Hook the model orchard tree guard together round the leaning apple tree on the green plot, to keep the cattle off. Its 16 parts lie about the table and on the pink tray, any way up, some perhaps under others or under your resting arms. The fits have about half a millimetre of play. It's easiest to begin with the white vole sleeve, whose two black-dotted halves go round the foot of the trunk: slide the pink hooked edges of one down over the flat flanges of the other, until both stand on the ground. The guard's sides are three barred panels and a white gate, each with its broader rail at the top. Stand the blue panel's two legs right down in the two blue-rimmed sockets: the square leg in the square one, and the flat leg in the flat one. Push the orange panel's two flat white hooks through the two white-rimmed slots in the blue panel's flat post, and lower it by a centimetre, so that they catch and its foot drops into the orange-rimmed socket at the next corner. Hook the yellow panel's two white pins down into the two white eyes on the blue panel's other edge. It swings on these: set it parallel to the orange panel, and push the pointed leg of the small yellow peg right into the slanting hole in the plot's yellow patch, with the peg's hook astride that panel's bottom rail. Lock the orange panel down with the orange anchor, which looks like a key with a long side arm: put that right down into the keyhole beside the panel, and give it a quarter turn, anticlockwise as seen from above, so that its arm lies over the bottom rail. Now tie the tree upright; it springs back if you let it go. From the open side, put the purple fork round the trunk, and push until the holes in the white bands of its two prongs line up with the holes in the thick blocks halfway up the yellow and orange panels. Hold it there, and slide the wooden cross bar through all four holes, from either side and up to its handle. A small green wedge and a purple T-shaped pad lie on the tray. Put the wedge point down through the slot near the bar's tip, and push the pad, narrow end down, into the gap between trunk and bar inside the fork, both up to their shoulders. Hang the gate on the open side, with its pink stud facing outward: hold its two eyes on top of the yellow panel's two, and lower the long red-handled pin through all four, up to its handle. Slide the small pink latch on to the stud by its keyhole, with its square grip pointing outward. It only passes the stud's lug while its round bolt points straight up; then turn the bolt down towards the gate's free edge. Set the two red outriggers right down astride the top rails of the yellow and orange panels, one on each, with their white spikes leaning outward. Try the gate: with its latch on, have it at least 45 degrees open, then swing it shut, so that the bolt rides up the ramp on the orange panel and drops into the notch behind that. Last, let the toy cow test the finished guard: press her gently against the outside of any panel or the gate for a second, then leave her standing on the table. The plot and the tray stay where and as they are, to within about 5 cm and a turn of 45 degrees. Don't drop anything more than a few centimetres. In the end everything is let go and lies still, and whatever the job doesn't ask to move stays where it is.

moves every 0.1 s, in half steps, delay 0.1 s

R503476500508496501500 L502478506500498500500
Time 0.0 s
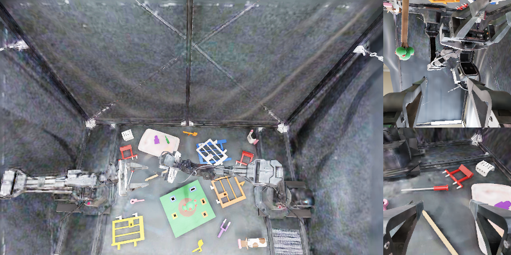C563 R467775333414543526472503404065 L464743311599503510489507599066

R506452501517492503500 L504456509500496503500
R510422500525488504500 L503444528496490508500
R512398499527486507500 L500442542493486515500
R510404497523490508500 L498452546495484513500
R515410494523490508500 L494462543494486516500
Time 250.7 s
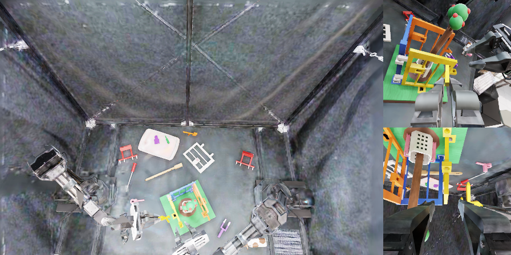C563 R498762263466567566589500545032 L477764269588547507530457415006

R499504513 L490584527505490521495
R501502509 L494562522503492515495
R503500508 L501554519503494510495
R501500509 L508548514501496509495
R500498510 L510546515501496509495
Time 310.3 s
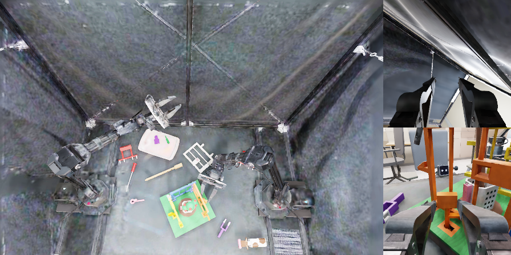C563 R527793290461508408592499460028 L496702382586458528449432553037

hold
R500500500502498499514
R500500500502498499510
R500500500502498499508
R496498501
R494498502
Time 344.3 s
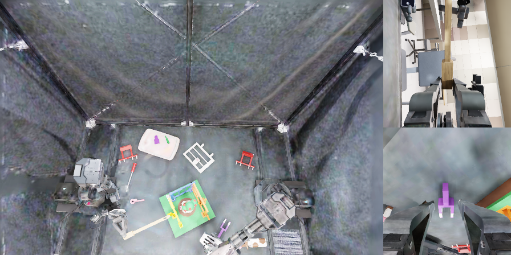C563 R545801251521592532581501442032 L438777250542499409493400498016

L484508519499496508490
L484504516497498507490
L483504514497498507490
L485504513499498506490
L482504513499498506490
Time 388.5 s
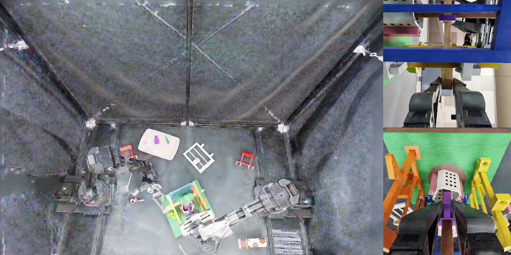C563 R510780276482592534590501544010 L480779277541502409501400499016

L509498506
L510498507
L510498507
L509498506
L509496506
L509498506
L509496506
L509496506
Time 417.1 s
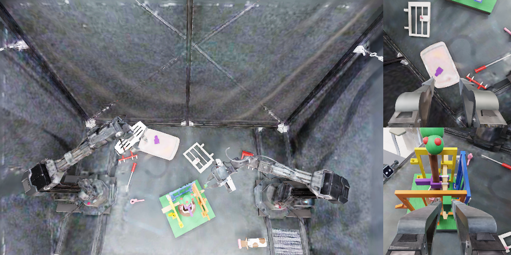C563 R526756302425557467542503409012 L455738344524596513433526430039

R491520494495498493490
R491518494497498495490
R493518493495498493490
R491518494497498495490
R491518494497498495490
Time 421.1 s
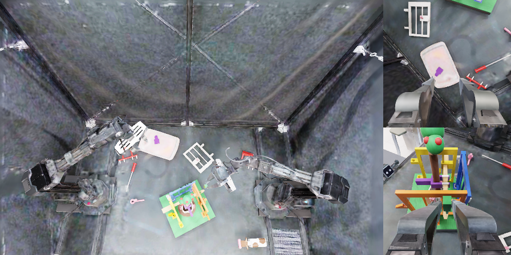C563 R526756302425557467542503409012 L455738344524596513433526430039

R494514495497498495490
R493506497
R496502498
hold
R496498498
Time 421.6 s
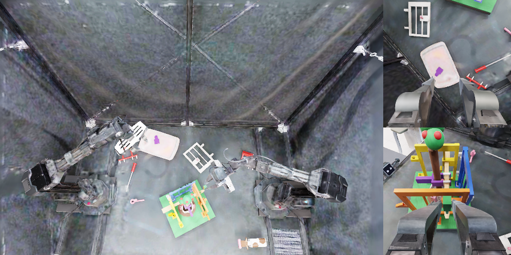C563 R526759301427558465543500410012 L455738344524596513433526430039

R496498498
R496498498
hold
hold
R498496501
R498498501
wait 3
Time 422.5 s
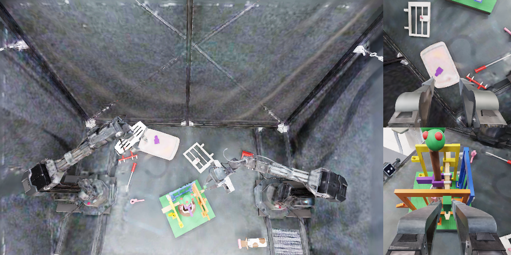C563 R525759301427558465543500410012 L455738344524596513433526430039

R496504498
R492508499
R492508496
R492510496
R492512496
R494512495
R494514495
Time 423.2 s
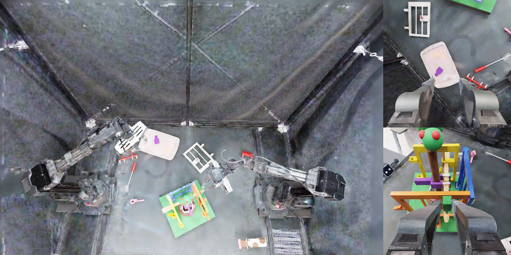C563 R524760301426558465543500410012 L455738344524596513433526430039

R494516495
R495516493
R495516493
R497518492
R498516494
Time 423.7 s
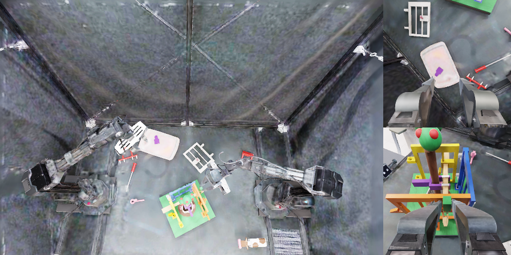C563 R521762300426558465543501410012 L455738344524596513433526430039

R502518496
R505520497
R505520497
R507520495
R507520495
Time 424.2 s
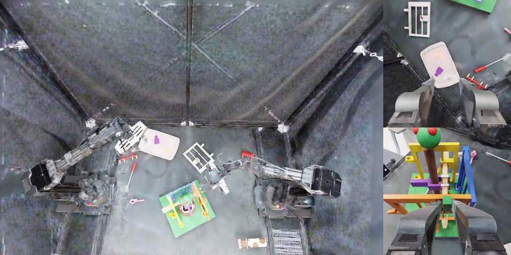C563 R520764300426558465543501410012 L455738344524596513433526430039

R508518494
R507516495
R507514495
R507512495
R508510497
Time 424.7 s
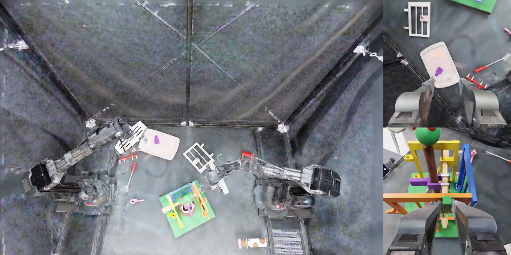C563 R520765300426558465543501410012 L455738344524596513433526430039

R508510497
R508510497
R508510497
R508510497
R506508498
R503504498
hold
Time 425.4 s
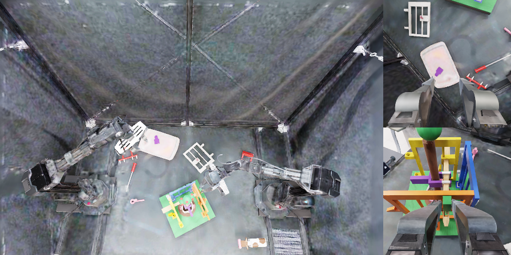C563 R521766299427558465543500410012 L455738344524596513433526430039

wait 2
R502504499
R503508498
R502510499
R500512500
R500516500
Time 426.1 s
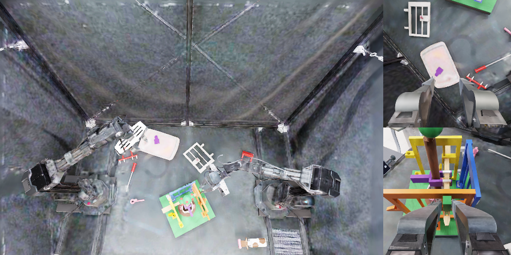C563 R521767299426558465543501410012 L455738344524596513433526430039

R500518500
R500514500
R500514500
R500516500
R500516500
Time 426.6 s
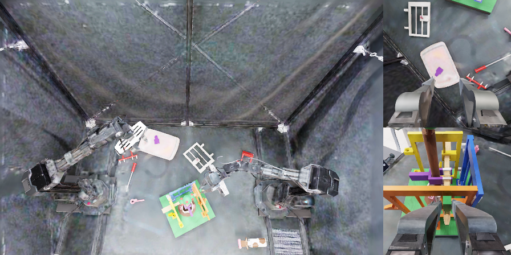C563 R521770299426558465543501410012 L455738344524596513433526430039

R500516500
R501518502
R501516502
R501514502
R501514502
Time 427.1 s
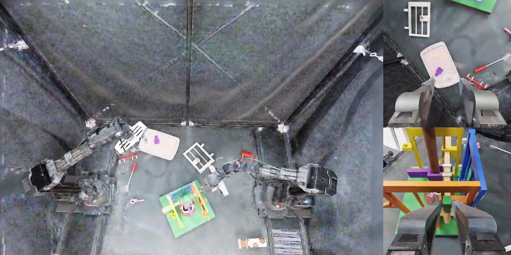C563 R521772299426558465544501410012 L455738344524596513433526430039

R501514502
R501508502
R501508502
R501508502
R501508502
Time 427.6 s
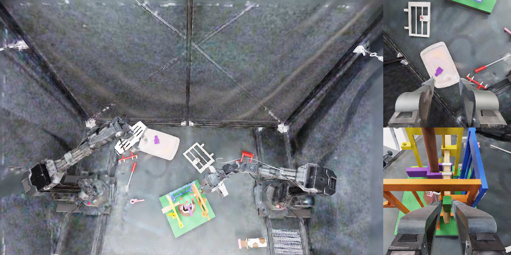C563 R521773299426557465543501410012 L455738344524596513433526430039

R501508502
R503508500
R503508500
R503506500
R500500500
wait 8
R500500500500500500525
R500500500500500500525
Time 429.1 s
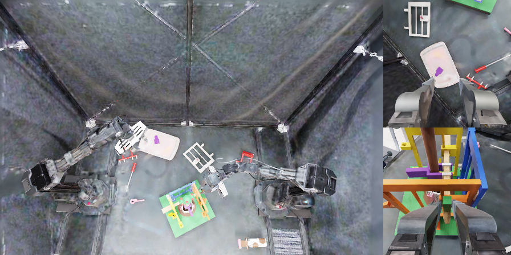C563 R521773299426558465543500410014 L455738344524596513433526430039

R500500500501500502518
hold
hold
hold
hold
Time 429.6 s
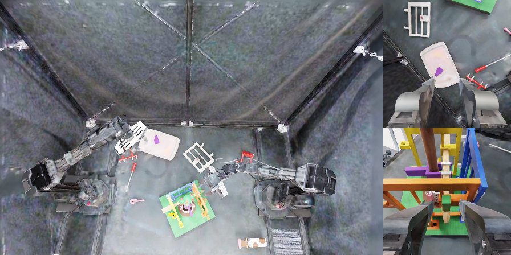C563 R521774299426558465543501410035 L455738344524596513433526430039

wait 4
R517484510 L503522510507502507500
R536472519 L508546521512502513500
R546454526502498499500 L514568527518504519500
R548444532504498499500 L515580531521506522500
R539448526504496499500 L513574528518506519500
R521456519513488501500 L511574526520508520513
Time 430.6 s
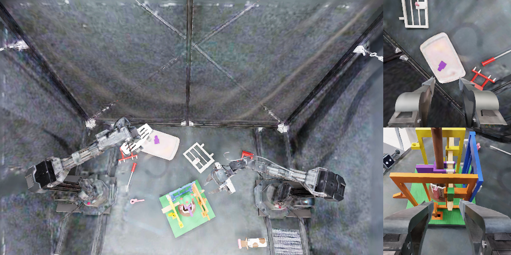C563 R529766301427558463546501411035 L458748349515596524428527435039

R507464513520480500500 L508578529524508523513
R500472510517482500500 L507564520521508519507
R497478510520480498500 L505564521522510521500
R494482509523478498500 L503566525525512524500
R491488509519482499500 L501554519518508519500
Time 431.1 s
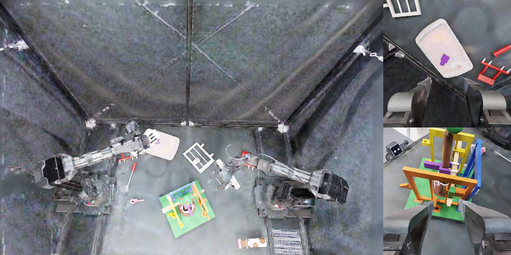C563 R532760303434564461559513421035 L460764356502592540420525446051

R491492504517482500500 L500546517518510519500
R489492505519482499500 L498542518518508519500
R489492505517482500500 L499540516517508520500
R491494504513486501500 L497528510512506513500
R491494504512488499500 L495524511511506512500
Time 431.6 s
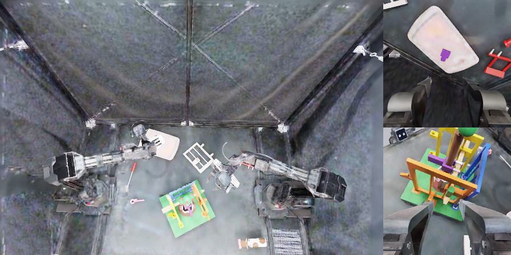C563 R531759303440570461570521432035 L460772359494586551414521454051

R489494505510490500500 L495522511511506512500
R488494504510490500500 L497520510511506512500
R489494505509492499500 L496518508510504510500
R489494505509492499500 L495518506510504510500
R491494504510492500500 L495518506510504510500
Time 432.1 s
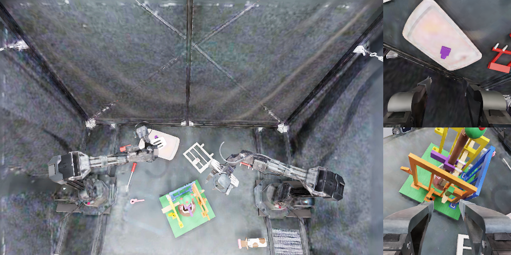C563 R531759303444573461575525439035 L460776362490582557411518458051

R491494504508492501500 L496516505509504509500
R491494504506496501500 L497510502506502505500
R492496503 L496506501
R492496503 L494504499
R492496506 L494504499
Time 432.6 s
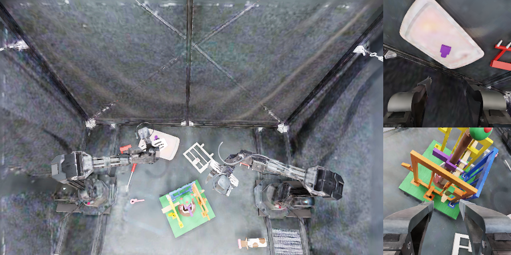C563 R531759303446575462577527442035 L460778363489579560410517460051

R491494504 L496504498
R492494506 L496504498
R492496506 L496502498
R493496505 L496502498
R492496506 L496502498
R493496505 L494502499
R493496505
R493496505
R493496505
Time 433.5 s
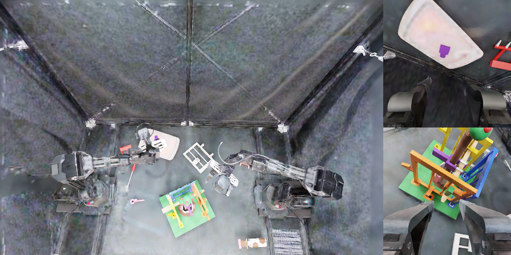C563 R531759303445575462577527442035 L460778362488579560410517461051

R493496505
R493496505
R495496503
R497498502
hold
hold
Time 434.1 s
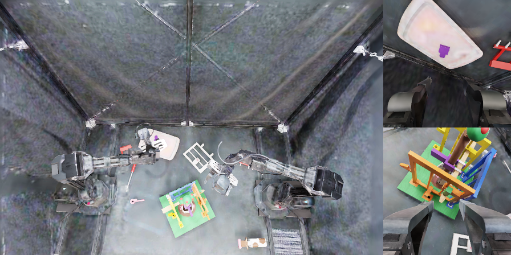C563 R530759303445574462577527442035 L460778362488579560410516460051

R497498502504494499500 L499506506505502507500
R495498503510488500500 L498514514511504512500
R494498502514484500500 L497522517513506515500
R494498502514484500500 L499524516515506514500
R496498498509488499500 L502528523521508519500
R497498500504494499500 L504534529529512523500
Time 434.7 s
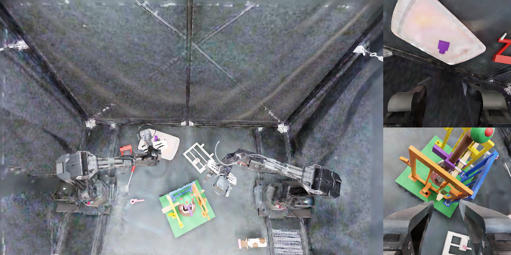C563 R529758304449578463582531452035 L459782366483570569407512465051

L509544533533516526500
L512548533532518524500
L509534523520512518500
L504532517511508512500
L502532513507506507500
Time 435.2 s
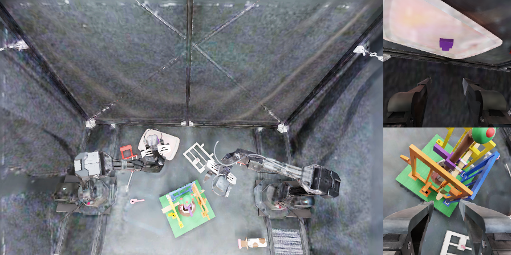C563 R529758304450578463582531453035 L461790373482553583403505476051

L501534512506506505500
L499530513505504507500
L497526512503502505500
L495522511502502503500
L494520509
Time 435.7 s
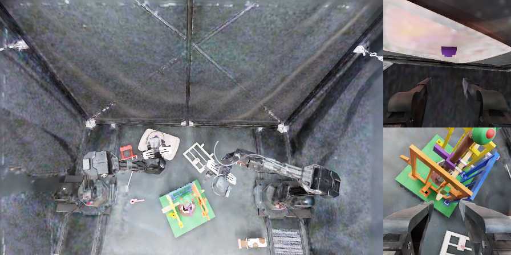C563 R529758304450578463583531453035 L462795374485550585402504480051

L493520510502500503500
L492520513
L493518510502500503500
L491512509
L492506506
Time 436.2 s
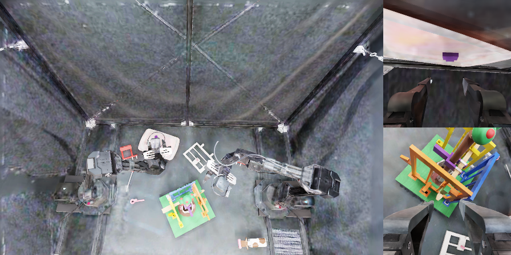C563 R529758304450578463583531453035 L463798375486548586402503482051

L491504504
L491504504
L491504504
L491504504
L492504503
L496502501
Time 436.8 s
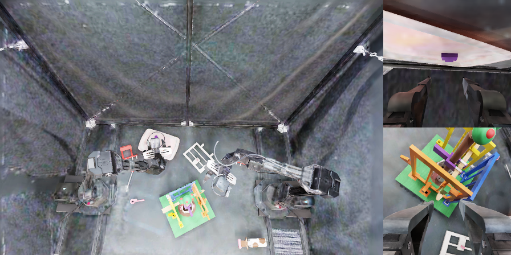C563 R529758304450578463583531453035 L462798376485548587402503482051

L496502501
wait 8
L498506501
L500512503
L500512503
L500514503
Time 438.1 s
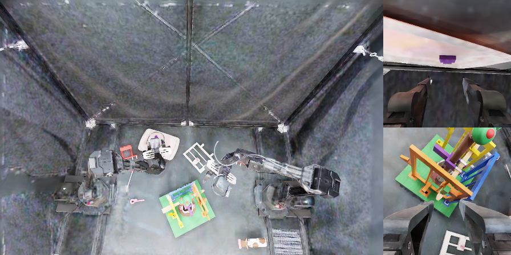C563 R529758304450578463583531453035 L461800376484548586402502481051

L501514504
L502512503
L501512502
L501514502
L501514502
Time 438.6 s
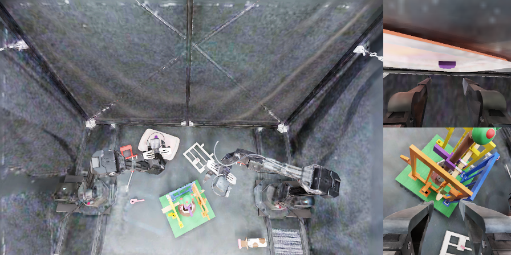C563 R529758304450578463583531453035 L461803377484548586402502481051

L501514504
L499514506
L501512504
L501512504
L502514506
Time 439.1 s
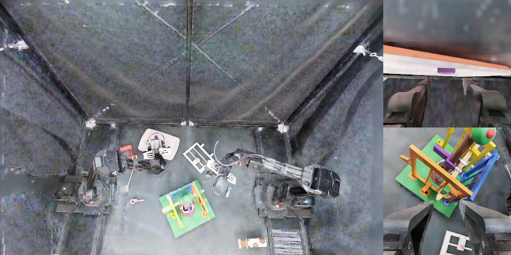C563 R529758304450578463583531453035 L460806377484548586402502481051

L502512506
L502510506
L503512508
L503510505
L505508504
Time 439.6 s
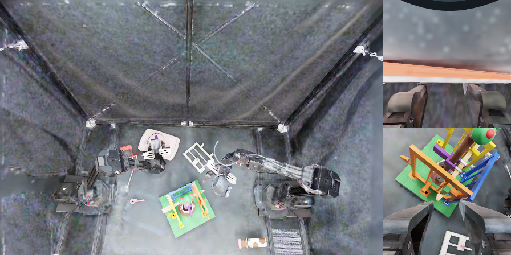C563 R529758304450578463583531453035 L460809379484548586402502481051

L507508503
L505506504
L504506502
L504506502
L504506502
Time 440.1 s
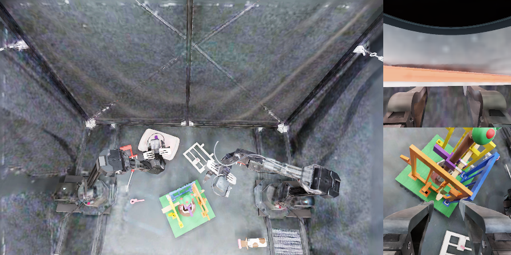C563 R529758304450578463583531453035 L460809379484547587402502481051

L504506502
L504506502
L504506502
L504506502
L504504502
L504506502
L504506502
L504506502
L504506502
L504506502498500501460
L504506502498500501460
L503506500497498500463
L500506500497498500472
L500508500497498500472
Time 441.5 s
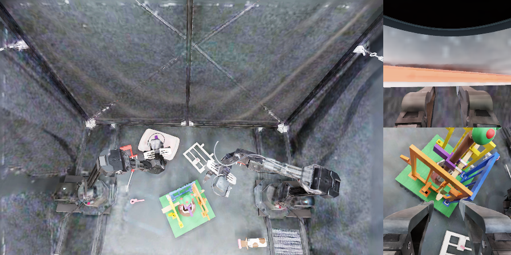C563 R529758304450578463583531453035 L461809379485547587402502482029

L500506500497498500472
L500506500
L500506500
L500506500
L500506500
L500506500
L500506500
L500506500
L500506500
L500506500
R514486510510496500500 L499480498
R528474519519490499500 L499454498
R537462525526490499500 L508430494496496498490
R538458532528492497500 L516412491495494493490
R536460533526494499500 L522408489494494492490
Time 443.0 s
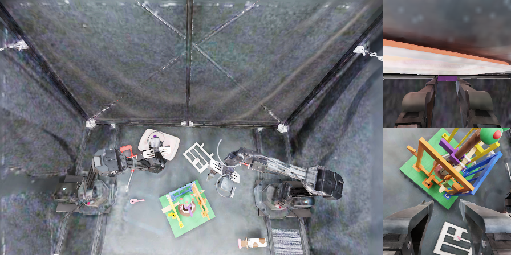C563 R533754306453583469586534462035 L459803378482549585402499479028

R539462534525496497500 L542416473488494487490
R541462537527498496500 L556428455482494486490
R542462539527498496500 L565436443478494484490
R528474529518500497500 L551452461485496486490
R512486521509502499500 L549456458484498484490
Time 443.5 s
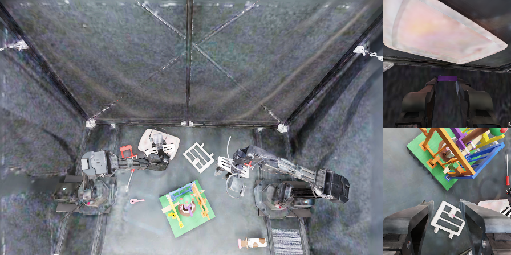C563 R541747311457588482589538473035 L466791372478560577404501473028

R505496514 L556456448480500482490
R502498513 L565450439476500480490
R503498510 L567446432475502479490
R500498510 L564444432474500477490
R500498510 L563442433475500476490
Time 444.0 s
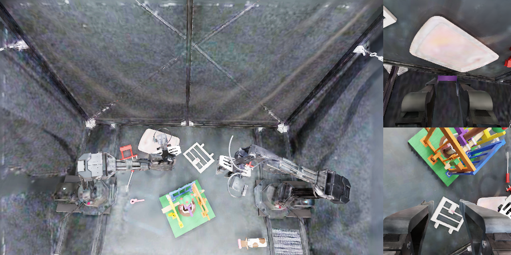C563 R542746312457589484589538474035 L476784359482575563405504468028

R501498509 L562440431475502476490
R501500509 L560438430477502475490
R501500509 L556438430477502475490
R501500509 L553432430477502475490
R501500509 L550428430476504473490
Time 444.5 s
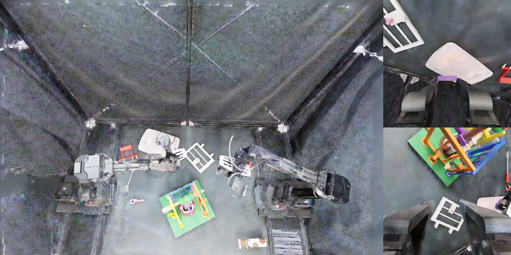C563 R542746312457589484589538474035 L485776345491588547407510465028

R501500509 L550426430476504473490
R501500509 L538442450485504479490
R501500509 L536440450485504479490
R501500509 L537434442482504478490
R501500509 L540422432478504476490
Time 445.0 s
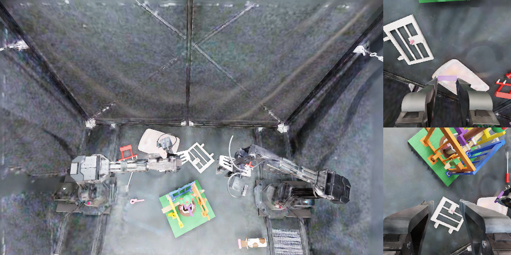C563 R542746312457589484589538474035 L491768334501594533409515461028

R501500509 L532434448485504479490
R500498507 L528434446483504480490
R500498507 L529428440479504478490
R500498507 L532418431478504476490
R500498507 L524432448485504479490
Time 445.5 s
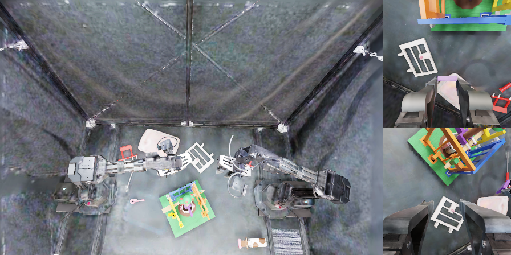C563 R543746313457589484589538474035 L496758322510598518411517459028

R500498507 L521434443482506481490
R499498506 L521428436476506480490
R499498506 L522424430475506479490
R499498506 L524426424469508478490
R499498506 L524428417463510480490
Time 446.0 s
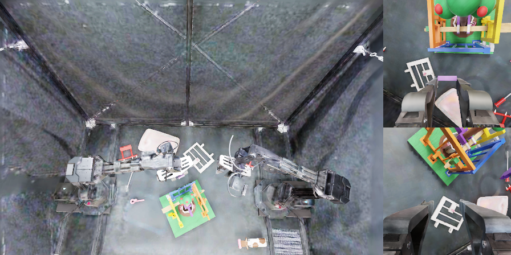C563 R543746313457589484589538474035 L499749310519598501411517458028

R499498506 L519440437471508484490
R499498506 L524468451469506488490
R501500504 L529492457463506492490
R501500504 L536526467460502496490
L534544478463498500490
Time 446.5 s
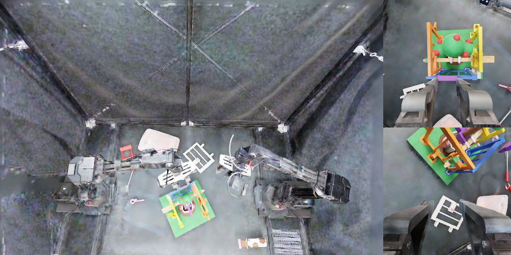C563 R543745313457589485589538474035 L503746298522594474410509457028

L526546481468498500490
L511540475480500500490
L502532472489500498490
L496524471492500496490
L496514471495502493490
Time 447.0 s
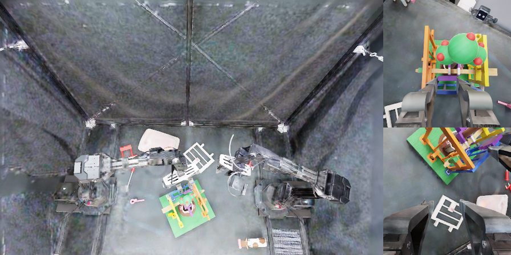C563 R543745314457589485588538473035 L505757296519590462411499454028

L496502471495502493490
L499492471497502492490
L498492477497502492490
L498490477497502492490
L499490478497502492490
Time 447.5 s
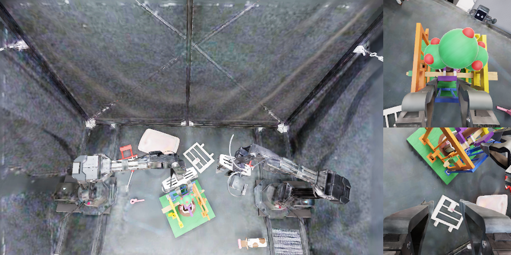C563 R543745314457589485588538473035 L503763293519590460412497453028

L501490477497504492490
L502486479499504491490
L503480483499502491490
L504478485500502493490
L505476487500502493490
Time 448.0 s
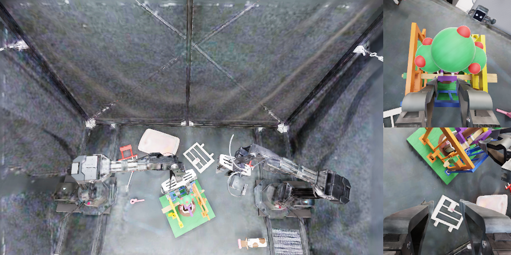C563 R543745314457589485588538473035 L503764292519589459411497454028

L503478488500502493490
L503478488499502491490
L503478488499502491490
L505478487500502493490
L505478489500502493490
L505478489500502493490
L506478488500502493490
L506478488500502493490
L506478488500502493490
L506478488499502491490
L506478488499502491490
L506478488498502494490
L505476489498502494490
L505478489500502493490
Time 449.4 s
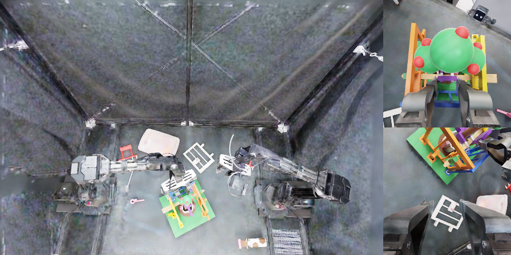C563 R543745314457589485588538473035 L503764291519589459411497454028

L507478490499502491490
L507478490499502491490
L507476490500502493490
L506478491500502493490
L507478490500502493490
L507478490499500491490
L507478490499502491490
L507476490500502493490
L506478491500502493490
L506478491500502493490
